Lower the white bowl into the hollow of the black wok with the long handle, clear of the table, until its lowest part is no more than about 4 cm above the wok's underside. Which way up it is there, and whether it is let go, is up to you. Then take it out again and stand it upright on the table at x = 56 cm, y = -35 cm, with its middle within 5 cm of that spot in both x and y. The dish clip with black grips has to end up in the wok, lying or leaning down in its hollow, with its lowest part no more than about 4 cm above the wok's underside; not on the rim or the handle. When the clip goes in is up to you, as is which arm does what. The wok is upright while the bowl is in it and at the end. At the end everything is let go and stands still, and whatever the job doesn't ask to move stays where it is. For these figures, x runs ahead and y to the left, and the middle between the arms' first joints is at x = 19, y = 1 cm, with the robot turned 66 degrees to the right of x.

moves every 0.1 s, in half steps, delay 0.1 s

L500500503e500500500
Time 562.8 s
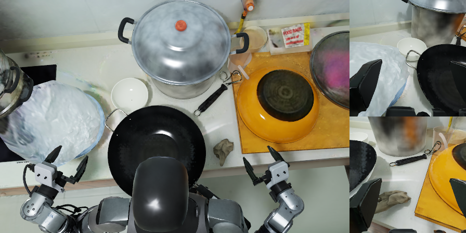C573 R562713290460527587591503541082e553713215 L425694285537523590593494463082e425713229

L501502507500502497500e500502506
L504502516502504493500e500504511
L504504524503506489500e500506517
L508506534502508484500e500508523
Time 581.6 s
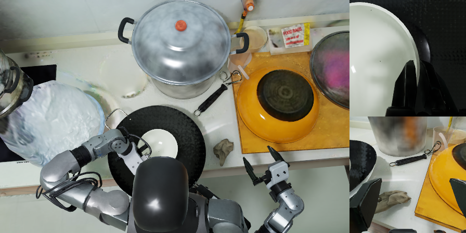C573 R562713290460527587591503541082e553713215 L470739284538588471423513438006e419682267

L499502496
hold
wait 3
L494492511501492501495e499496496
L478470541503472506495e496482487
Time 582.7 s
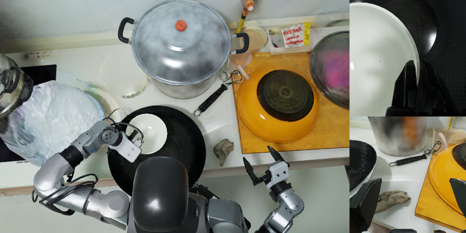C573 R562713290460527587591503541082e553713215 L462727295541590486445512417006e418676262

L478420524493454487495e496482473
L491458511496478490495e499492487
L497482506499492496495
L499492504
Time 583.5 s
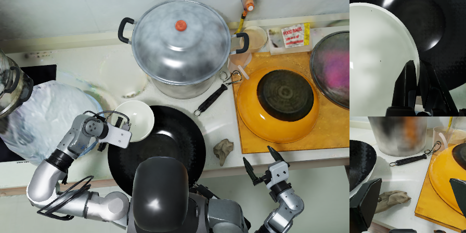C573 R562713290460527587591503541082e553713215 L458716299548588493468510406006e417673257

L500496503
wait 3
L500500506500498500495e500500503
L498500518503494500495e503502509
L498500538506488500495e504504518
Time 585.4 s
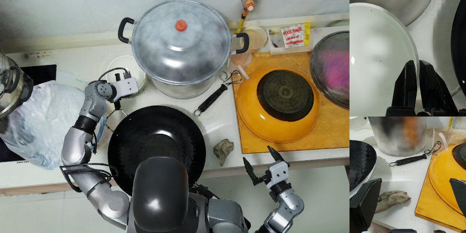C573 R562713290460527587591503541082e553713215 L458724345545583534529523407006e432684283

L474554548493452501495e551528529
L476558532490456504495e548526523
L477558519489462506495e544522519
L479554510489468508495e538518513
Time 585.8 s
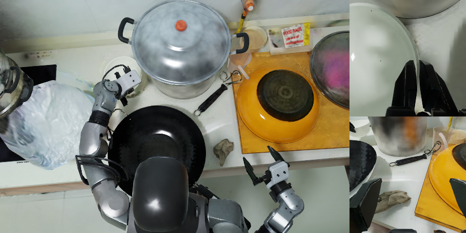C573 R562713290460527587591503541082e553713215 L457735352536585539553516417006e441690288

L480546503490474510495e531514509
L482534498493480510495e521510505
L484518498497488508495e511504503
L489504503500496508495e504500501
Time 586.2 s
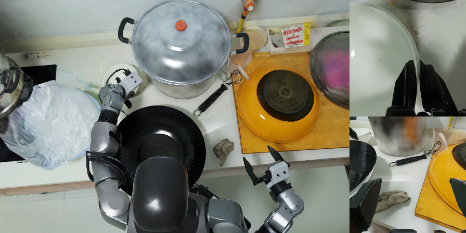C573 R562713290460527587591503541082e553713215 L455743352529588538565511425006e447693290

L492502500500500506495
L493502498
L494500500
L494500500500502506495
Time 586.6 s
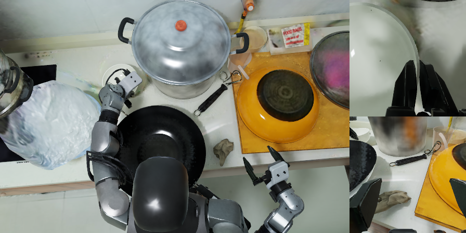C573 R562713290460527587591503541082e553713215 L455744352528588539567512426006e447693290

L494502500500502506495
hold
hold
hold
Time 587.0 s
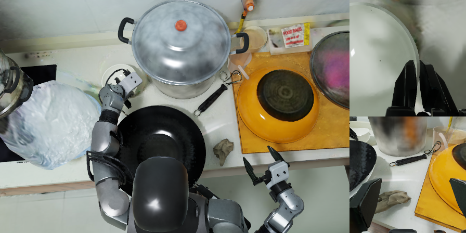C573 R562713290460527587591503541082e553713215 L454744352526589538566513426006e447693290

hold
L500498500500500500527
L500498500500500500527
L500498500500500500520
hold
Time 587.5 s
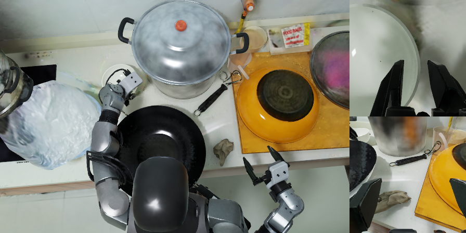C573 R562713290460527587591503541082e553713215 L454744352526589538565513426030e447693290

hold
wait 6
L501466501500498492500e492484500
L503388500500500472500e468452495
L510324487501504455500e451428487
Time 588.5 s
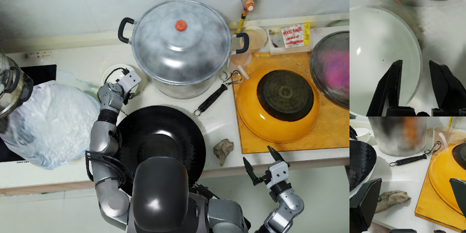C573 R562713290460527587591503541082e553713215 L453739352528588539567512426032e446691290

L516338476502508456500e455438482
L520416478499508473500e475470488
L519476488499506487500
L514498495497504494500
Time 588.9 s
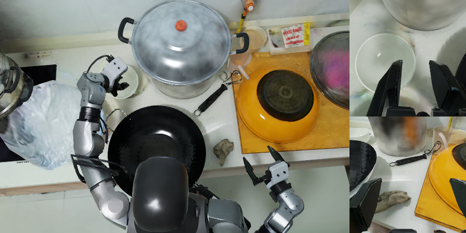C573 R562713290460527587591503541082e553713215 L453716350544580540566501425032e439681288

L510498499
L506502500
L506502500
hold
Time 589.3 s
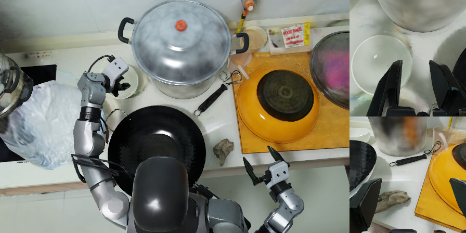C573 R562713290460527587591503541082e553713215 L455715350546580539566499425032e440681288

hold
hold
hold
R497500514486492500463
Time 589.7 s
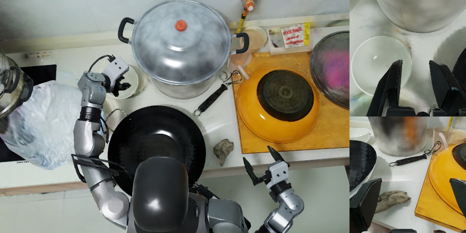C573 R562713290460527587591503541082e554712216 L455715350547579539565499424032e440681288

R494502528473482498463
R490506541462480501477
R488512545458484505495
R481520555462502507500
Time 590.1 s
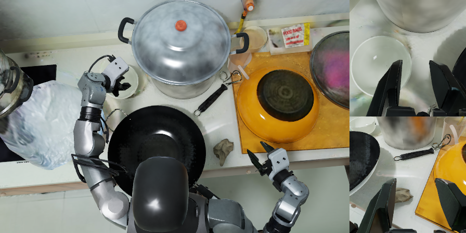C573 R560712295451541577586508550046e563708222 L455715350547579539565499424032e440681288

R477528562467518509500
R478528549474522508500
R475530549477528505500
R474534556479534504500
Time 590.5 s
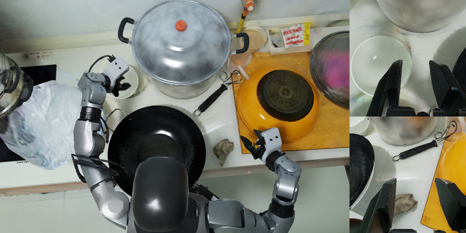C573 R556716306456551574589519541046e569707236 L455716350547579539565498424032e440681288

R480526539483526503500
R483534534482528501500
R478532544486534503500
R460524559491538508500
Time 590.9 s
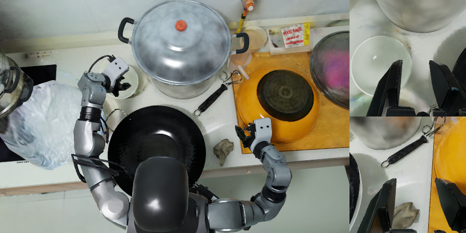C573 R554721315471557577596522519046e566712248 L455716350547579539565498424032e440681288

R460526559490540507500
R464528557489540506500e463518542
R468526559490542504500e467512535
R467524560493542504500
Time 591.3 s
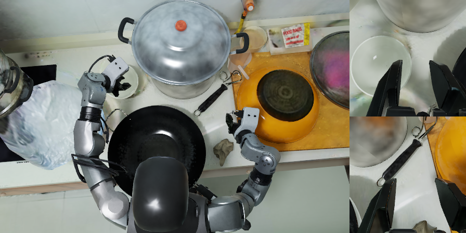C573 R548726325489562578596526492046e558717258 L455716350547579539565498424032e440681288

R464520566496544504500
R474520562494542500500
R479516553496538499500
R484512544497530497500
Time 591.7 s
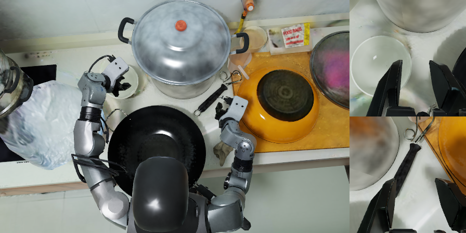C573 R543731336507565575590529467046e548719265 L455716350547579539565498424032e440681288

R488502528500518497500
R488498525500514497500
R484494527501512499500
R481494529501512499500
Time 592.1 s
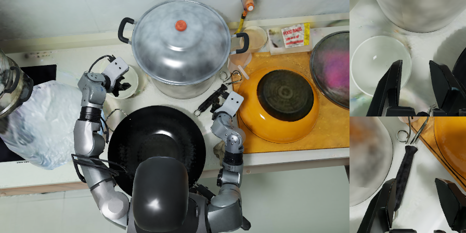C573 R542734340517568572584527454046e543719268 L455716350547579539565498424032e440681288

R486494525503510497500
R486492522503508497500
R486490522504506499500
R484488521504504499500
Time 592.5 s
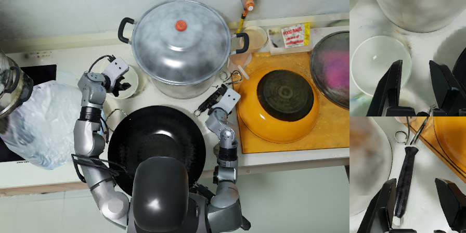C573 R541736343522569569581527447046e540719271 L455716350547579539565498424032e440681288

R484488521504506499500
R483486520
R486484517
R487482513506498497500
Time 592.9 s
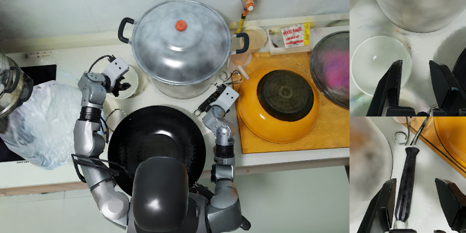C573 R540737344525570567578526443046e538718272 L455716350547579539565498424032e440681288

R486480511506496497500
R486480511506496497500
R486480511506496497500
R490486507
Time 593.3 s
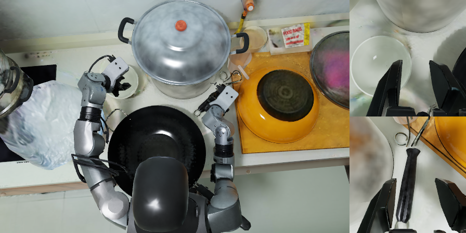C573 R539736345526569568578526444046e537718273 L455716350547579539565498424032e440681288

R494490506
R497494503
R499496501
hold
